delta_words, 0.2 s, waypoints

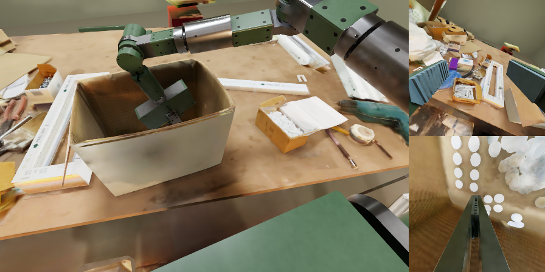R -71 466 455, 30 93 23, -84 37 -40, 0. L -563 102 86, -33 36 87, 84 -31 45, 86. Base. Head -21 49. Camera 493, 1 75 66, 100 -1 0

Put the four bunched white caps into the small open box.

R left 1 up 2 near 1 tipaway 0 open 37 L right 0 tipaway 0 B500500500 E500499
